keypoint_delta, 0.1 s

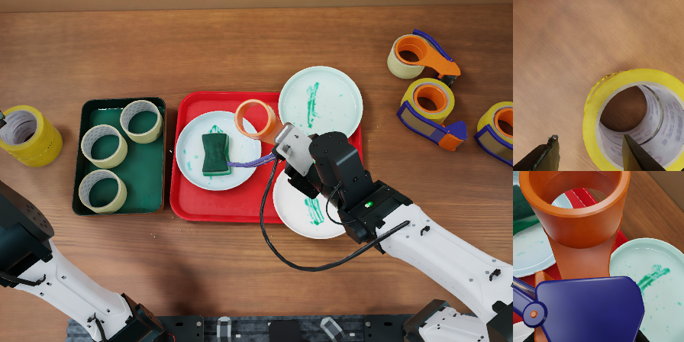R 66 747 302, -37 62 69, 63 -37 68, 40. L -531 747 344, -24 94 23, 69 -1 72, 39. Camera 890, -1 94 33, 100 2 0

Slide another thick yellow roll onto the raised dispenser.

R500500500524485527475514473 L498537502514507489508506482
